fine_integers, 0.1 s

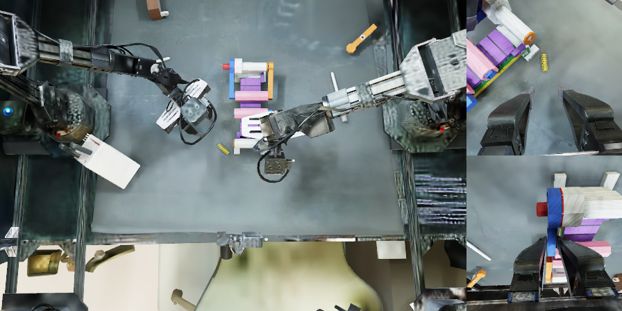R -29 -62 70, 25 0 -97, 1 100 0, 12. L -35 108 63, -43 -47 -77, -73 69 -2, 33. Camera -291 28 1039, 18 1 -98, -1 -100 -1
-2864,-6173,7009,97,28890,-28,1171,-3543,10755,6298,9774,-22880,3742,3288

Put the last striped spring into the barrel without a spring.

-2869,-6189,7002,104,28892,-40,0,-4053,10426,5679,9754,-22822,3591,3300
